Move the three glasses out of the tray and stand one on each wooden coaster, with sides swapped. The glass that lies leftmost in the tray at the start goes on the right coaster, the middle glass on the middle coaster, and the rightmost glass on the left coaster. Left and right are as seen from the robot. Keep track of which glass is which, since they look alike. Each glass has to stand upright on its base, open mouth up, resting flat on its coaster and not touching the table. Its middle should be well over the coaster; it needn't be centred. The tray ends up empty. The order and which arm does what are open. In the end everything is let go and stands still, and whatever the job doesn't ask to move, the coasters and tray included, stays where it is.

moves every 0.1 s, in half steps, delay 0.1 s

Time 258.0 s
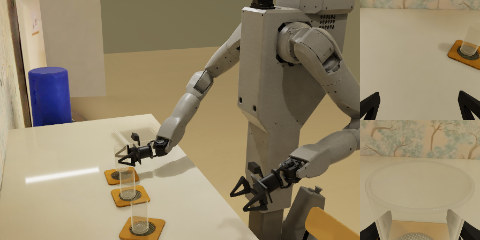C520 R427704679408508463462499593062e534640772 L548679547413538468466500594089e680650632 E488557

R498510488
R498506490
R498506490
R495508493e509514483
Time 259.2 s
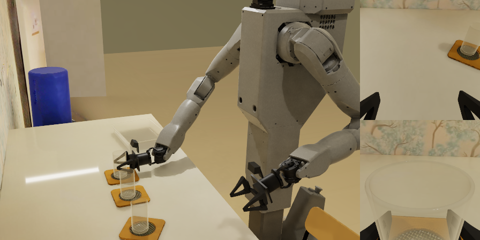C520 R426709677408505462462499593062e535645765 L548679547413538468466500594089e680650632 E488557

R502504498
R502504498
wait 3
R502502500500500500529
R502500500500500500529
R502498500500500502521
hold
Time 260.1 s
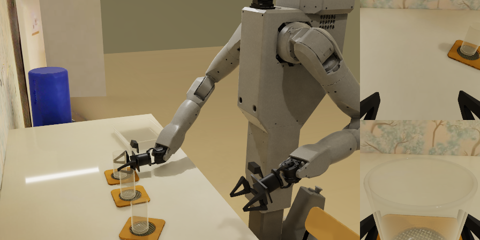C520 R426710677408506462462499593088e535645765 L548679547413538468466500594089e680650632 E488557

hold
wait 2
R511488508
R522482515
R535472525
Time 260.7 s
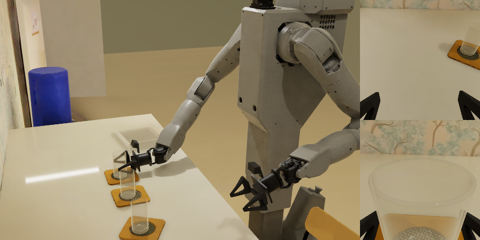C520 R428708677408505462462500592089e536644768 L548679547413538468466500594089e680650632 E488557

R539468536
R546458541
R550454542
R551448538e528464567
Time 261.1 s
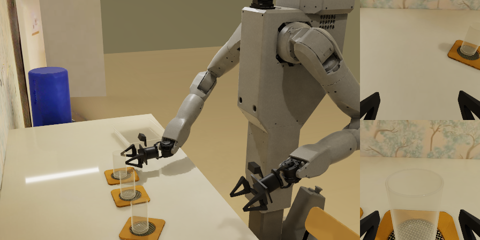C520 R437701683408505462462500593089e539639779 L548679547413538468466500594089e680650632 E488557

R547444535e529462563
R548446532
R544446527
R526466516
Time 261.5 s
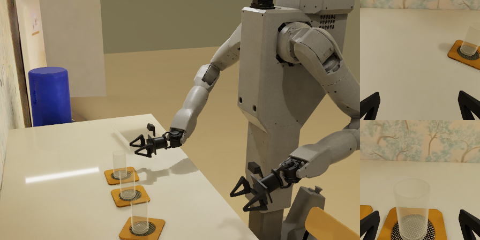C520 R447690689408505462462500592089e543632789 L548679547413538468466500594089e680650632 E488557

R507488507
hold
hold
hold
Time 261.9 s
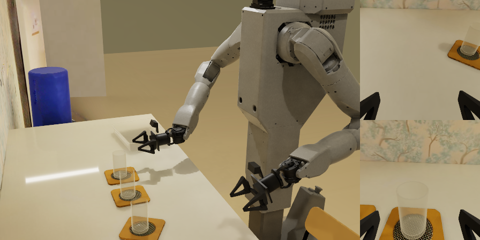C520 R448689690408505461461499592089e544630792 L548679547413538468466500594089e680650632 E488557

hold
hold
hold
hold
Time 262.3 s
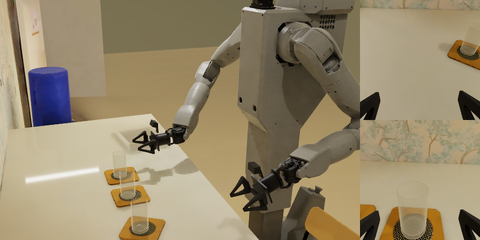C520 R448689690408505461461499592089e544630792 L548679547413538468466500594089e680650632 E488557

hold
hold
hold
hold
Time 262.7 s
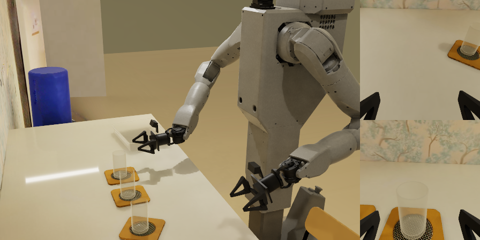C520 R448689690408505461461499592089e544630792 L548679547413538468466500594089e680650632 E488557

hold
hold
hold
hold
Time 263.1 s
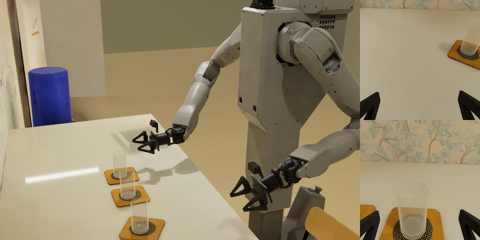C520 R448689690408505461461499592089e544630792 L548679547413538468466500594089e680650632 E488557

done
